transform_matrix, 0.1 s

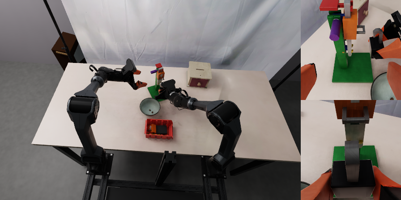R 414 -34 123, 74 34 -59, 40 -91 -1, 44. L 425 100 215, 34 -79 -50, -92 -40 1, 90. Camera -193 48 943, 54 0 -84, 2 -100 2
right matrix: 0.540 0.405 0.738 0.414 0.227 -0.914 0.335 -0.034 0.810 -0.014 -0.586 0.123; gripper: 0.044
left matrix: 0.207 -0.916 0.344 0.425 -0.458 -0.402 -0.793 0.100 0.865 0.007 -0.502 0.215; gripper: 0.090

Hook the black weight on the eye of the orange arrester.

right matrix: 0.478 0.388 0.788 0.429 0.195 -0.921 0.336 -0.032 0.856 -0.007 -0.516 0.149; gripper: 0.000
left matrix: 0.207 -0.916 0.344 0.425 -0.458 -0.402 -0.793 0.100 0.864 0.006 -0.503 0.215
